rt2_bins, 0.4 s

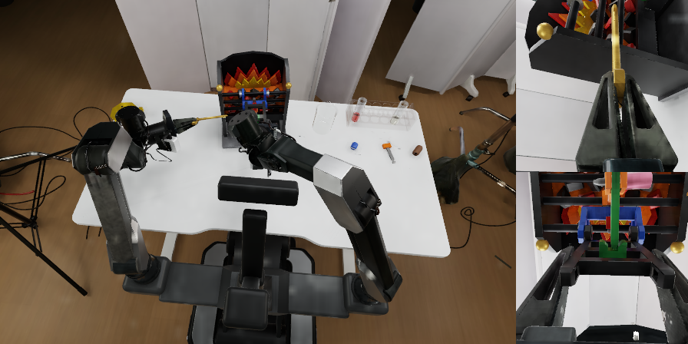R 379 30 243, 89 12 -44, -13 99 1, 60. L 416 233 180, 53 -85 -8, -32 -11 -94, 7. Camera -163 -15 902, 50 3 -87, 8 -100 1

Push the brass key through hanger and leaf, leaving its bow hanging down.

0 128 128 128 128 128 128 203 131 113 154 145 77 115 255
